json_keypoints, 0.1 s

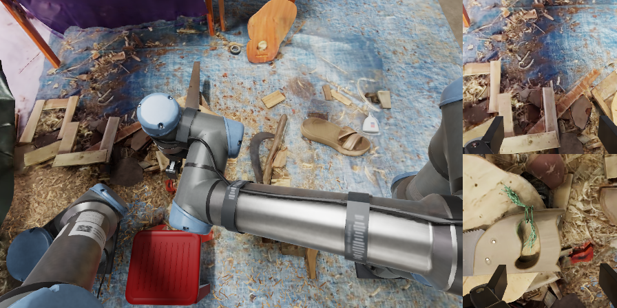R 269 166 182, 4 9 -99, -99 15 -3, 87. L 375 528 467, 45 -2 -89, 0 -100 3, 87. Camera 69 2 814, 32 1 -95, 1 -100 -1
{"right": {"points": [264.2, 154.6, 301.7, 322.2, 157.5, 183.8, 216.1, 174.2, 181.0]}, "left": {"points": [320.3, 531.0, 573.8, 374.8, 474.6, 468.5, 374.3, 581.5, 465.3]}}

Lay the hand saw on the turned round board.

{"done": true}
